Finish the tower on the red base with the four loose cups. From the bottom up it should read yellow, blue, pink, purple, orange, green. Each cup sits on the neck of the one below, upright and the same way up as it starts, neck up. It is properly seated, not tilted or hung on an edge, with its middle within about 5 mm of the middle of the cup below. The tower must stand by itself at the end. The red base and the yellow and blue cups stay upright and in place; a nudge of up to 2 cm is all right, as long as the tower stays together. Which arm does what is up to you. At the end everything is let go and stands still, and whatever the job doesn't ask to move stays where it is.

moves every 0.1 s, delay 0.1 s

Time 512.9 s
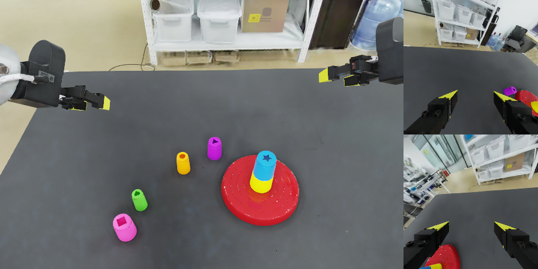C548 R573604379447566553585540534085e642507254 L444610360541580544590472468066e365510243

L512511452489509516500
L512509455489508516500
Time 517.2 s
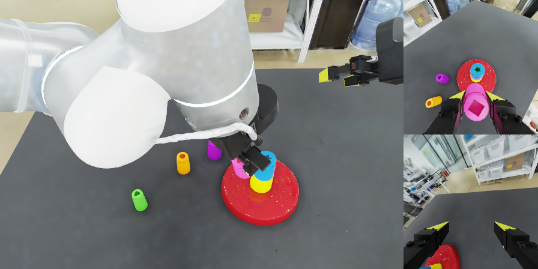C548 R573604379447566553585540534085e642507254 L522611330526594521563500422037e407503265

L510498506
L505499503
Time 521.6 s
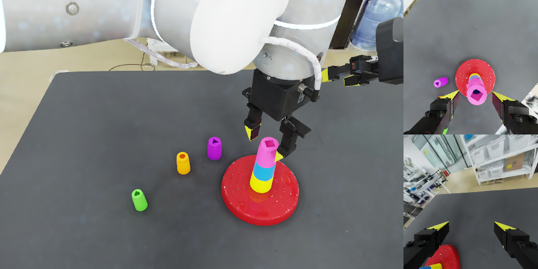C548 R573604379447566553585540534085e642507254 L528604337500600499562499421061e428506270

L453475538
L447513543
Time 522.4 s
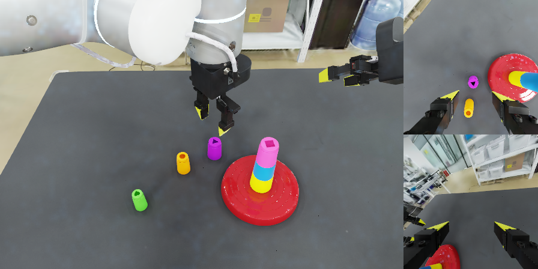C548 R573604379447566553585540534085e642507254 L506624362501600501562500422061e420517280

L503523505
L502510503
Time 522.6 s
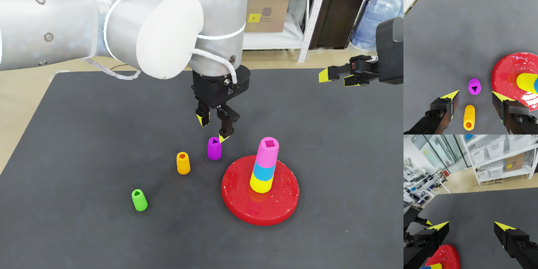C548 R573604379447566553585540534085e642507254 L507629362501600500562499422061e422519282

L501503502
hold
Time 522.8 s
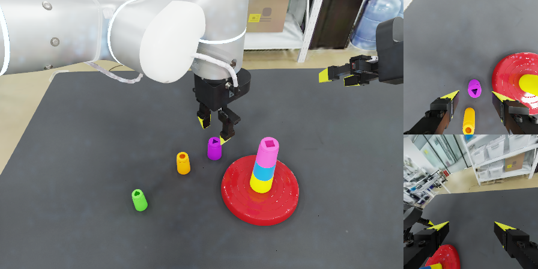C548 R573604379447566553585540534085e642507254 L507629363501600500562499422061e422520283

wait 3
L500505500
L500511500
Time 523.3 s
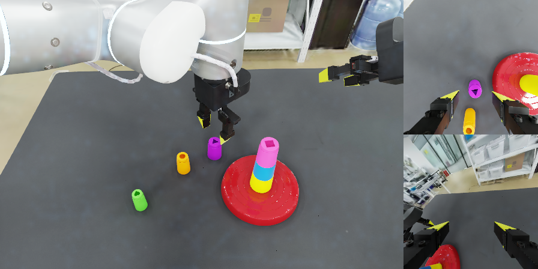C548 R573604379447566553585540534085e642507254 L507630363501600501562500422061e422520283

L499522499
L499530498
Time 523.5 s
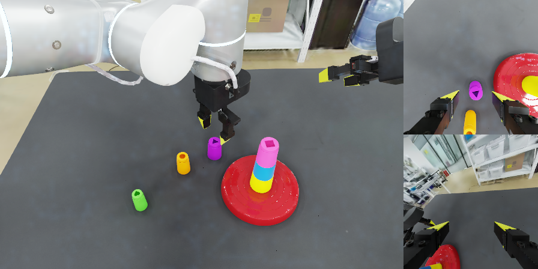C548 R573604379447566553585540534085e642507254 L507632364502600501562500422061e422521284

L499530496
L499526496
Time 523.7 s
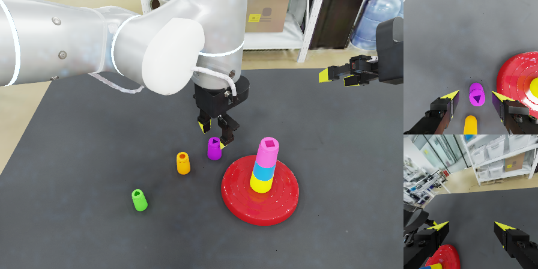C548 R573604379447566553585540534085e642507254 L507638364501600501562500422061e423524285

L500517497499500501484
L500512498499500501484
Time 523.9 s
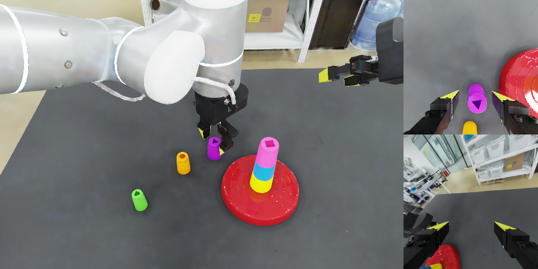C548 R573604379447566553585540534085e642507254 L507642363501600500562500422055e423525286

L500506499500500501463
L500502500500500500471
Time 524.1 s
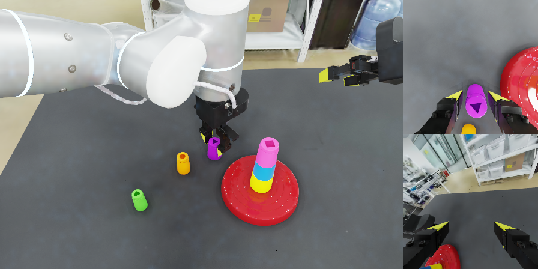C548 R573604379447566553585540534085e642507254 L507643363500600500562500422035e424526287

L500500500500500500483
L500500499500500500486
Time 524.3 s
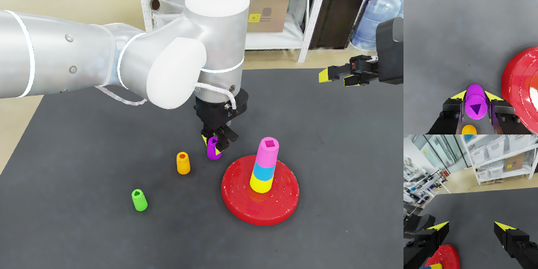C548 R573604379447566553585540534085e642507254 L507643363500600500562500422033e424526287

L500491499500500500486
L499483498500500500486
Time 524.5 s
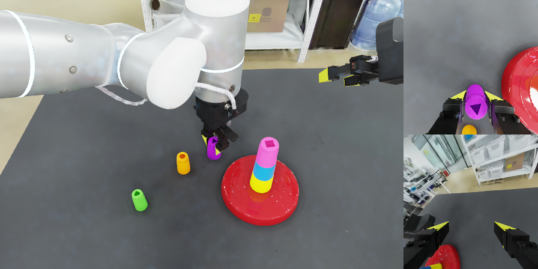C548 R573604379447566553585540534085e642507254 L506643363500600500562500422033e424525286

L500465487502500498490
L501452477503500496490
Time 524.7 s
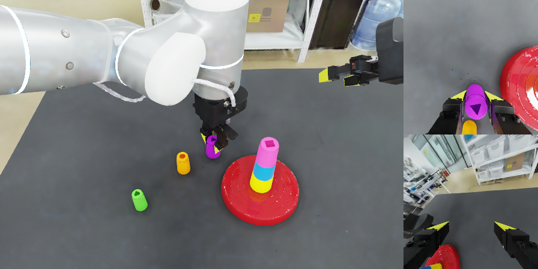C548 R573604379447566553585540534085e642507254 L506638362500600501563500422033e422522284

L506446467505501492490
L510446462508501490490
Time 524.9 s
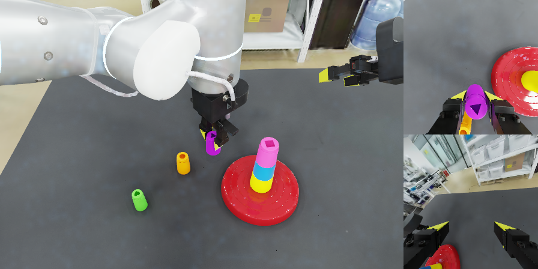C548 R573604379447566553585540534085e642507254 L507628357505600505563500422033e417516279

L512451457508501489490
L514453455508501489490
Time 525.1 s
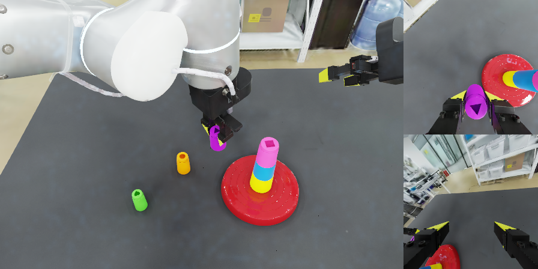C548 R573604379447566553585540534085e642507254 L510616348515598513563500422033e409509271

L518456455508501490490
L521458456508502490490
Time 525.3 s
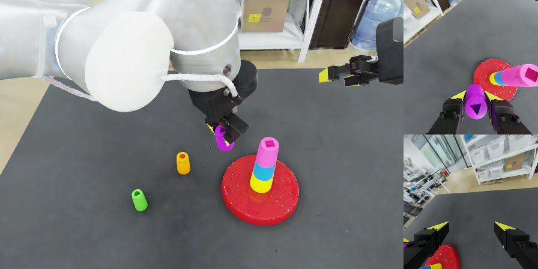C548 R573604379447566553585540534085e642507254 L513610343520596517564500423033e406505267

L525467463506502492490
L525476469504501495490
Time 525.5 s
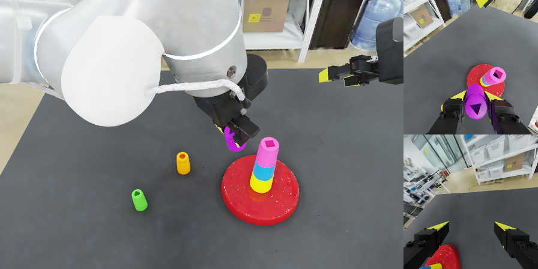C548 R573604379447566553585540534085e642507254 L519602335527594522563500423033e403502262

L521487481502501497490
L517493488
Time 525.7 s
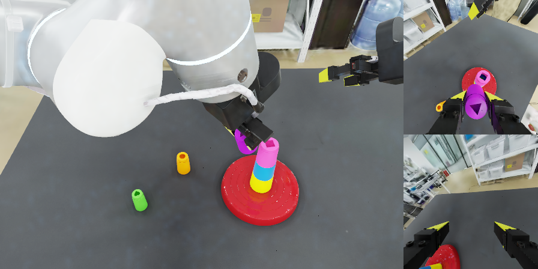C548 R573604379447566553585540534085e642507254 L522600332529593523563500422033e403501261

L508498495
L505500497
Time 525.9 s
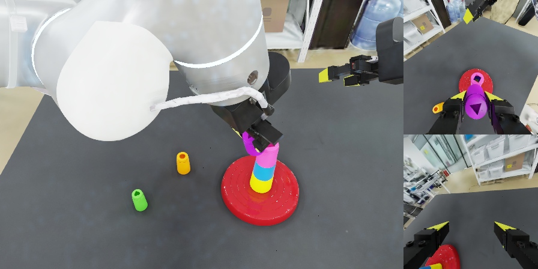C548 R573604379447566553585540534085e642507254 L523599331529593523562500422033e404501260

L502499499
L502499499
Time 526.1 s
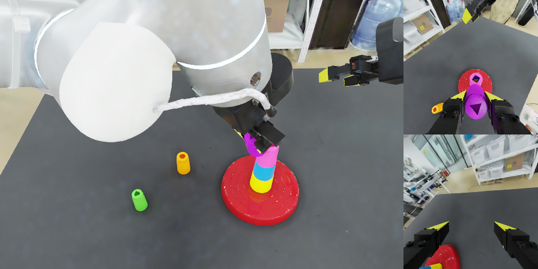C548 R573604379447566553585540534085e642507254 L524600331529593523562500422033e404501260

L502499499
L502499499
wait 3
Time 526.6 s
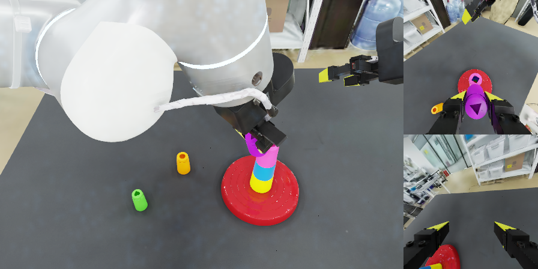C548 R573604379447566553585540534085e642507254 L524599331529593523562500422033e405501261

hold
L507502505
L514504510
L514505510
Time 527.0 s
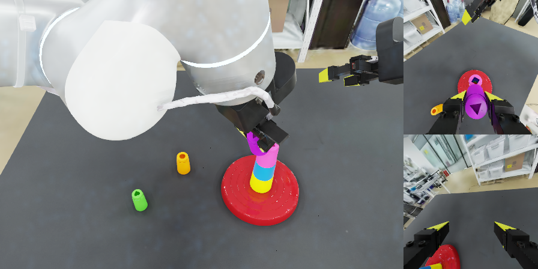C548 R573604379447566553585540534085e642507254 L526600333529593523562500422033e407501262

L511504508
L508503506
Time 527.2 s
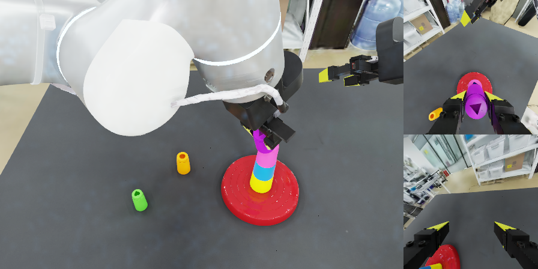C548 R573604379447566553585540534085e642507254 L529601335529593523562500422033e409502264

L506503506
L505502505
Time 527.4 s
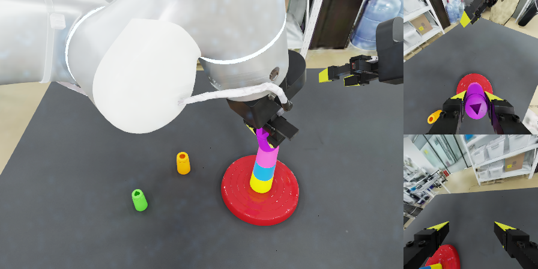C548 R573604379447566553585540534085e642507254 L530601335529593523562500422033e410503265

L505501504
L504499504500500502490
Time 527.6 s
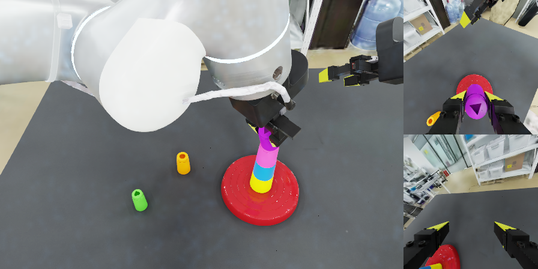C548 R573604379447566553585540534085e642507254 L531601336529593523562500422033e411503265

L504499503498500503490
L505497504496500505490
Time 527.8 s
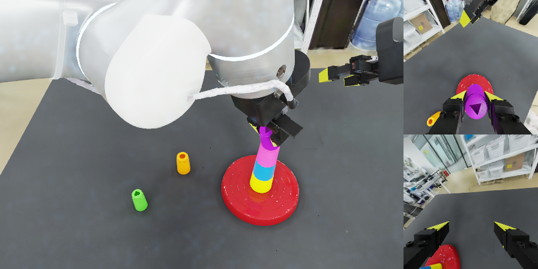C548 R573604379447566553585540534085e642507254 L531601336527594521563500422033e413503266

L504498505495500506490
L506497506496501507490
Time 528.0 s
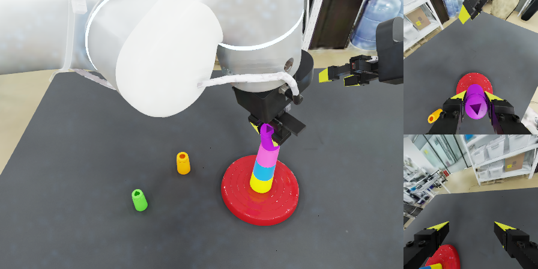C548 R573604379447566553585540534085e642507254 L531601337522596517563499422033e415503266

L505499505495501507490
L505500505495500507490
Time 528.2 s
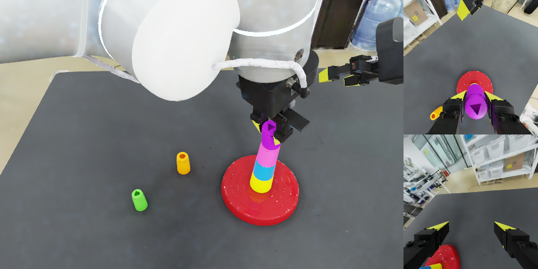C548 R573604379447566553585540534085e642507254 L532602337517598513562500421033e419504267

L503501505495500507490
L504501505495500507490
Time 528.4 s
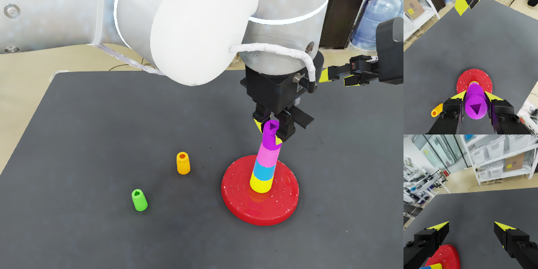C548 R573604379447566553585540534085e642507254 L532602337512599509562500421033e423504268

L504501506495500507490
L500502503496500506490
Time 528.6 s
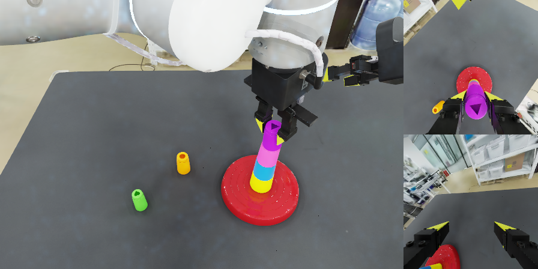C548 R573604379447566553585540534085e642507254 L533602337507600505562499421033e426505269

L496504498497500506490
L495504498498500504490
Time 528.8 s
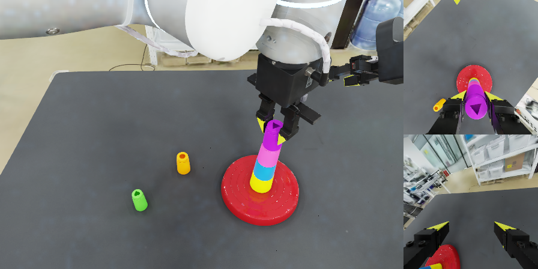C548 R573604379447566553585540534085e642507254 L532603337502600502562500422033e429506269

L498502500
L499500502
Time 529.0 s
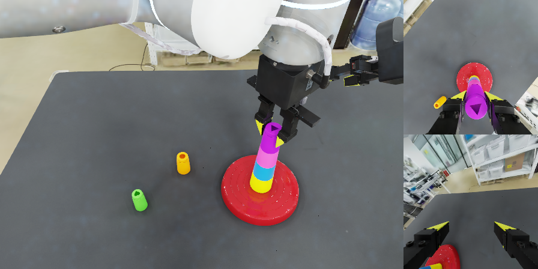C548 R573604379447566553585540534085e642507254 L532603337502600502562500422033e430506269

L498500501
hold
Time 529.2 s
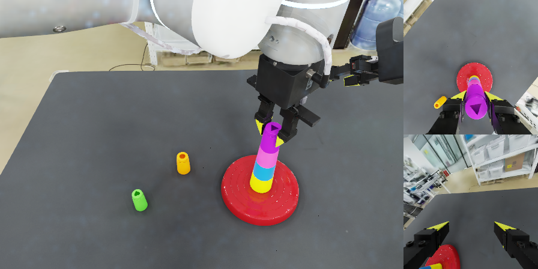C548 R573604379447566553585540534085e642507254 L532603337502600502562500422033e430506269

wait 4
L500500500500500500529
L500500500500500500529
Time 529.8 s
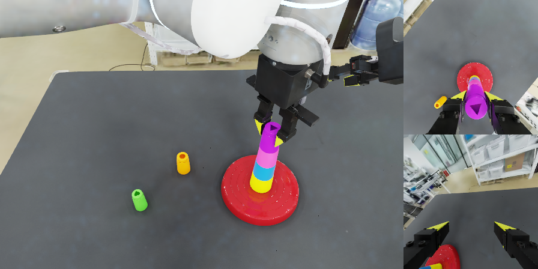C548 R573604379447566553585540534085e642507254 L532603337502600502562500422039e430506269

L500491500500500500522
L500482500500500500505
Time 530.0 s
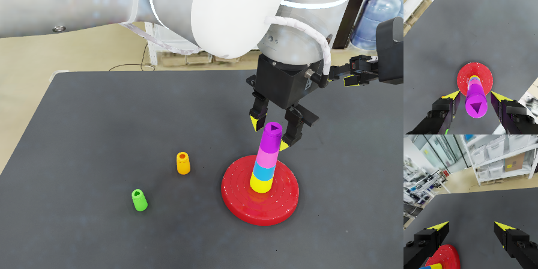C548 R573604379447566553585540534085e642507254 L531603336501600501562500421060e430505269

L480476495
L459475489
